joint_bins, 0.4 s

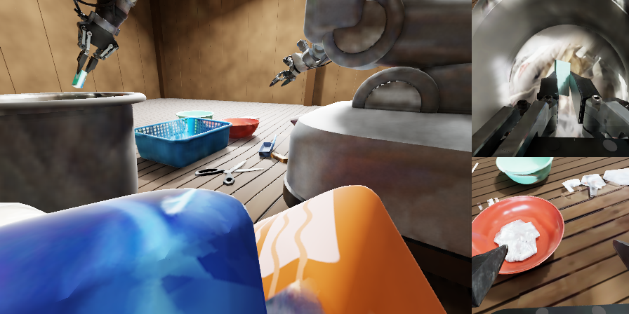R joints -109 51 48 119 51 -19 16, 382 -437 292, 80 -15 -58, -19 -98 -1, 101. L joints -44 -34 104 -101 -126 28 -57, 536 414 345, 40 40 -82, 2 -90 -43, 13. Camera -153 670 330, 55 -76 -35, -81 -59 0

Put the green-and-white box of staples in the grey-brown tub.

128 128 128 128 128 128 128 255 126 128 142 145 136 125 146 25
